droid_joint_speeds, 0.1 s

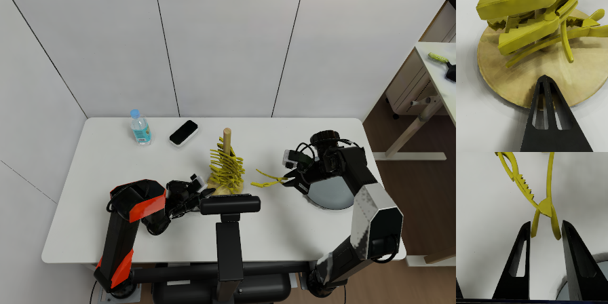R joints 11 88 -81 61 33 -56, 247 -203 167, 15 59 -79, 95 -31 -5, 23. L joints -43 118 -18 -82 -12 8, 285 36 15, 54 -76 -37, -82 -57 -2, 0. Camera -151 5 953, 54 -2 -84, -1 -100 2

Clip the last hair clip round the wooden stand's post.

[0.85, -0.12, -1.07, 0.51, -0.75, 1.58, 1.00, 0.02, 0.00, 0.03, -0.04, -0.02, 0.01, 1.00]
